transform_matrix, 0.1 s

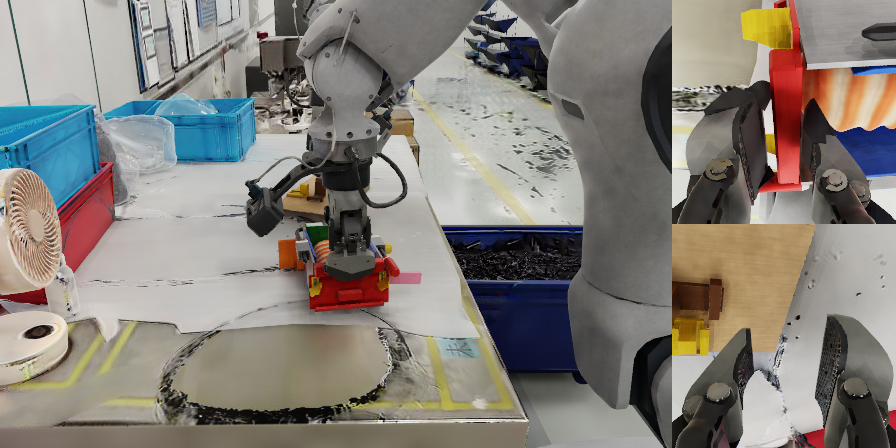R 456 -219 93, 9 21 -97, 11 97 22, 36. L 420 129 71, -3 -1 -100, 14 -99 1, 14. Camera 447 791 400, -2 -93 -38, -100 2 0
right matrix: -0.989 0.115 0.093 0.456 0.133 0.968 0.213 -0.219 -0.066 0.223 -0.973 0.093; gripper: 0.036
left matrix: 0.990 0.138 -0.028 0.420 0.138 -0.990 -0.014 0.129 -0.029 0.010 -1.000 0.071; gripper: 0.014

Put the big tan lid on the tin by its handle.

right matrix: -0.979 0.189 0.073 0.453 0.197 0.972 0.125 -0.258 -0.047 0.137 -0.989 0.092; gripper: 0.037
left matrix: 0.995 0.096 -0.013 0.410 0.095 -0.995 -0.024 0.126 -0.015 0.023 -1.000 0.084; gripper: 0.000
